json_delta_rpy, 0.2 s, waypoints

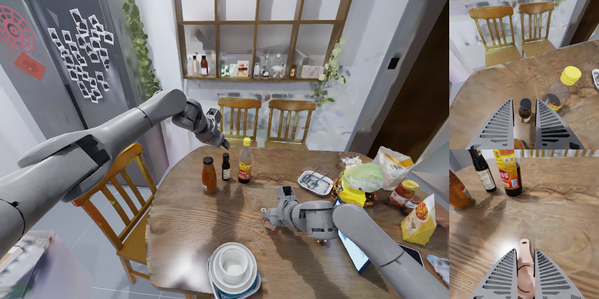R 544 -154 31, 63 16 -76, 14 -99 -9, 33. L 771 36 221, 60 -31 -73, -45 -89 2, 45. Base. Camera 50 27 671, 84 0 -54, 0 -100 0

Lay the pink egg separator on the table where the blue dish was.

{"right": {"position": {"x": 0.1, "y": -9.9, "z": 18.1}, "rotation": {"roll": 0.3, "pitch": -0.1, "yaw": -0.1}, "grip": 0.33}, "left": {"position": {"x": 0.0, "y": 0.0, "z": 0.2}, "rotation": {"roll": 0.1, "pitch": -0.1, "yaw": 0.0}, "grip": 0.38}}
